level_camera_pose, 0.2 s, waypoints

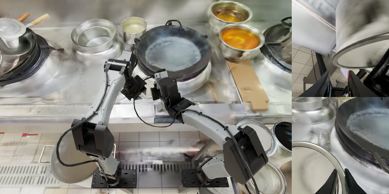R 35 633 504, -29 39 87, 95 -2 32, 10. L -35 631 434, 37 92 15, 71 -39 59, 25. Camera 859, -2 83 56, 100 3 0
R509658376471539587595498532010 L491658358537592515571461559025

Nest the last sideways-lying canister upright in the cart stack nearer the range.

R511658375473540588595498530000 L486649357536591522573458554026
